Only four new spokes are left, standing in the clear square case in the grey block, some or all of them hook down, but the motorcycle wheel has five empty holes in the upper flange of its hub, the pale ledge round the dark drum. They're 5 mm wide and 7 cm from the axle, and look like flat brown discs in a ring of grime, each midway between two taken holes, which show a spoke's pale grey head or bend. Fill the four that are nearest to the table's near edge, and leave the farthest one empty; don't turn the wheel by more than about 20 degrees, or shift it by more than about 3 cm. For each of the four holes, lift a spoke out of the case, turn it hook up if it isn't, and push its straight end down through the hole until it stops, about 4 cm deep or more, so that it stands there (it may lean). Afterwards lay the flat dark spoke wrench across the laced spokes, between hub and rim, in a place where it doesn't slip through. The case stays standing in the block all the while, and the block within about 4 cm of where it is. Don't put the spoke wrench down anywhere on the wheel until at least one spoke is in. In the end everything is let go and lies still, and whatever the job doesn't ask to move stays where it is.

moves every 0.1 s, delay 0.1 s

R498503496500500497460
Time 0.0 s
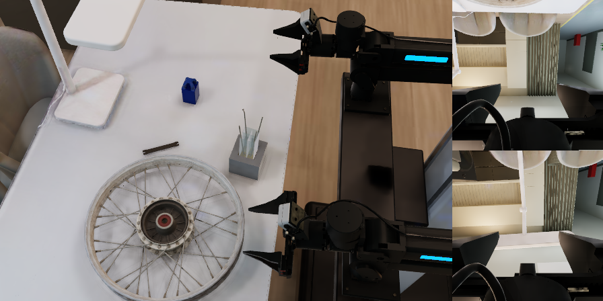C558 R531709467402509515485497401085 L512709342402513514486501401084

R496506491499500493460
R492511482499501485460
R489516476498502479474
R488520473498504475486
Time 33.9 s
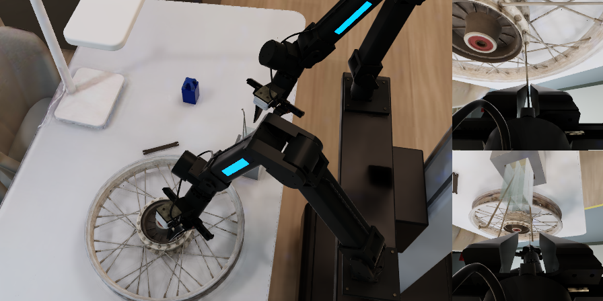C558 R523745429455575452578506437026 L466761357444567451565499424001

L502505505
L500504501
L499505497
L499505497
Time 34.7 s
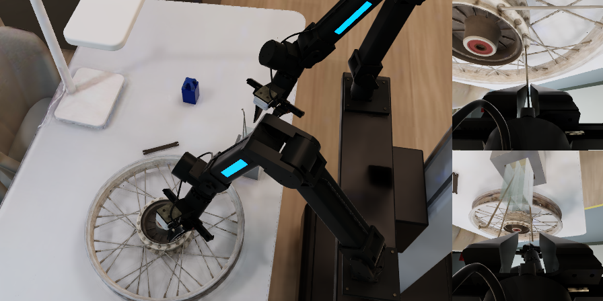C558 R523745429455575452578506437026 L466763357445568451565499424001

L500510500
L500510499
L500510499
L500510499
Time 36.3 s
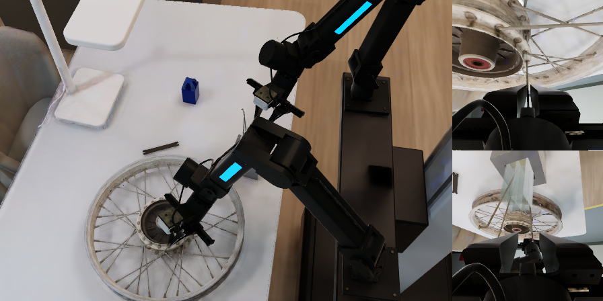C558 R523745429455575452578506437026 L466769357444567451565499424001

hold
R497505497 L501501500500500500525
R495510493 L501501500500500500525
R491514490 L501501500500500500518
R489516489
R490512492499501501490 L508496506
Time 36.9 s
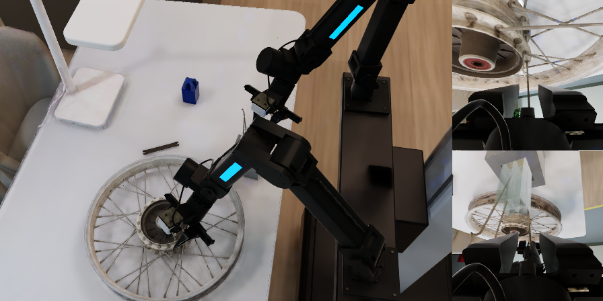C558 R522750426456576451578506438026 L466770357444567451565499424025

R491507495499501501491 L515491513
R494502497499500501494 L522486519
R497500499 L524484519
R499500500500500501483 L516490509
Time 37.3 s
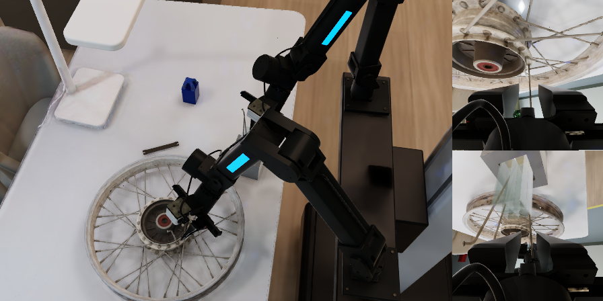C558 R519752424456575451578506438017 L472766363444568453564499423025

R499500500500500501483 L507495500
R499500500500500500495 L501498495
L499497496
L499497496
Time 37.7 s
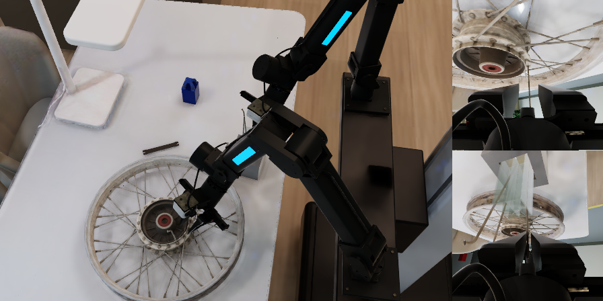C558 R519752424455575451578506438002 L475765365444568452564499423025

L499497497
L499498498
L499499498
hold
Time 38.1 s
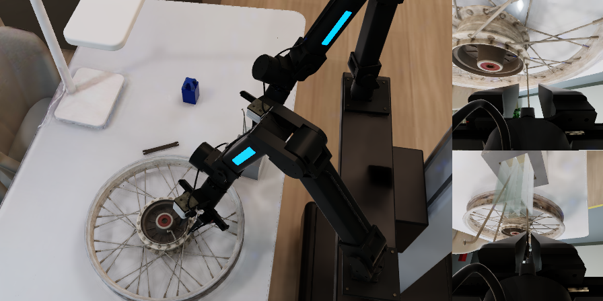C558 R519752424455575451578506438002 L474765364444567451565499424025

hold
hold
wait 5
R500497499 L501497502503500500511
R500494499 L502494504507501499511
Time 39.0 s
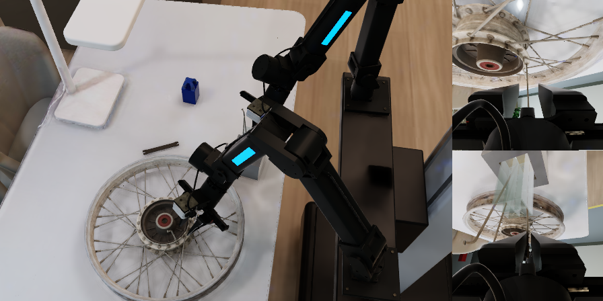C558 R519752424455575451578506438002 L474764364444567451565499424027

R500484499 L505488509516502498506
R499476498 L507485513524502497500
R500466498 L507481515529503497500
R501461499 L508481517530503497500
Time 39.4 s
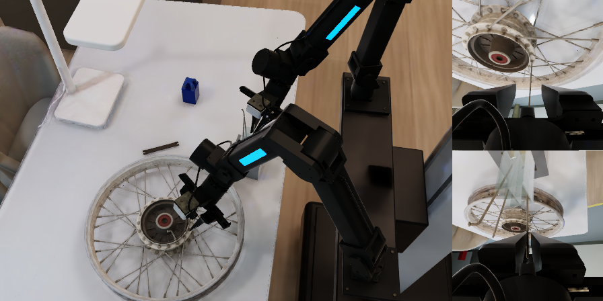C558 R519745423455574451578506438002 L476758366444576467564514425035

R502455499 L509481518531504496500
R503454499 L510480519531504496500
R503456499 L510479520532504496500
R503460499 L509478520532504497500
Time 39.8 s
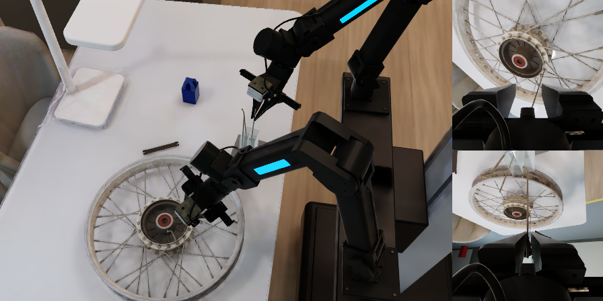C558 R518728423455574450578507438002 L479750371446584499563539433035

R499470499498504496499 L509477520532504497500
R495477499496506495499 L509475520532504497500
R486489498490511491499 L509474521532504497500
R478496497485515488499 L509474521532504498500
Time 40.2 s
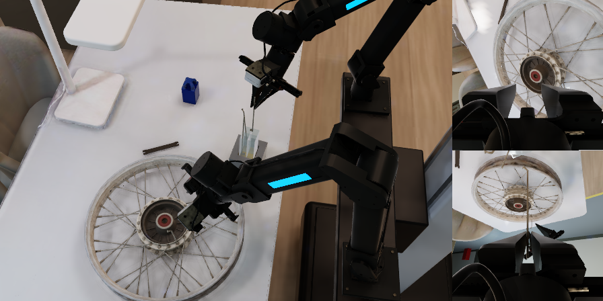C558 R517717422455574450575501434002 L481742375450580532564560452035

R473501496482518486499 L509473520532504498500
R471499495481519486499 L508471520532505498500
R470499494480519486499 L508469521530505498500
R469500494480520486499 L509469520527504499500
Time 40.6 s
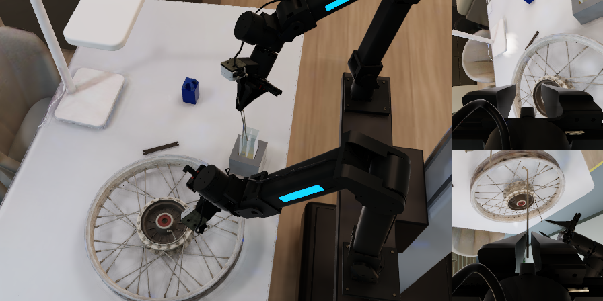C558 R507718421458572444557473422002 L484734381453564561566571475035

R469500495480520486499 L509470518519503499500
R469500495480520486499 L509471517512503500500
R469500495481519486499 L507478513506503500500
R469500495481519486499 L506485511503503500500
